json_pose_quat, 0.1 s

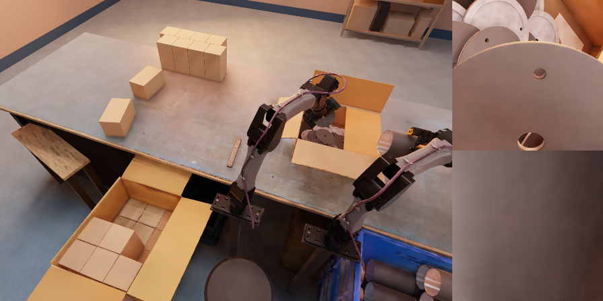R 315 -332 267, 71 26 -66, -68 -1 -73, 92. L 439 -39 215, 52 -32 -79, 54 -59 59, 89. Camera -488 50 975, 60 23 -77, 36 -93 0
{"right": {"position": [0.315, -0.332, 0.267], "rotation": [0.364, -0.685, 0.600, -0.196], "gripper": 0.092}, "left": {"position": [0.439, -0.039, 0.215], "rotation": [0.263, 0.874, 0.365, 0.185], "gripper": 0.089}}

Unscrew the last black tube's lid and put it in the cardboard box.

{"right": {"position": [0.282, -0.359, 0.264], "rotation": [0.310, -0.691, 0.621, -0.202], "gripper": 0.060}, "left": {"position": [0.452, -0.048, 0.177], "rotation": [0.192, 0.911, 0.314, 0.187], "gripper": 0.074}}
